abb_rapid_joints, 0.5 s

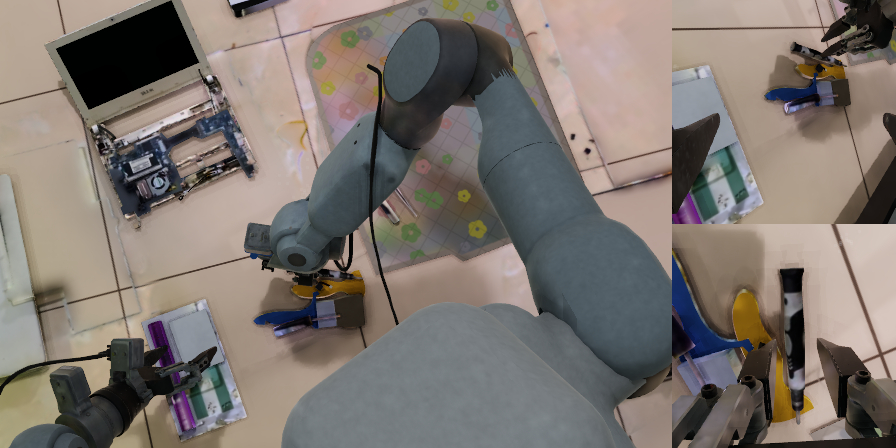R joints 6 76 -105 84 118 -27 31, 303 -64 46, -2 -1 -100, 71 -70 0, 28. L joints 10 -16 78 -103 -81 11 20, 289 169 202, 15 -69 -71, -53 -66 53, 100. Camera 102 27 1467, 17 -12 -98, -58 -81 0
T_ROB_R: MoveAbsJ [6.4,75.9,-105.5,84.4,118.2,-27.1,30.9], vmax, fine, tool0;
T_ROB_R: g_MoveTo 28.4;
T_ROB_L: MoveAbsJ [9.7,-15.9,77.6,-103.3,-81.3,11.2,19.7], vmax, fine, tool0;
T_ROB_L: g_MoveTo 99.7;

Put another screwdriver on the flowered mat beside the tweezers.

T_ROB_R: MoveAbsJ [5.8,76.5,-105.9,83.2,117.8,-26.7,30.1], vmax, fine, tool0;
T_ROB_R: g_MoveTo 27.7;
T_ROB_L: MoveAbsJ [9.7,-15.9,77.6,-103.3,-81.3,11.3,19.6], vmax, fine, tool0;
T_ROB_L: g_MoveTo 100.5;
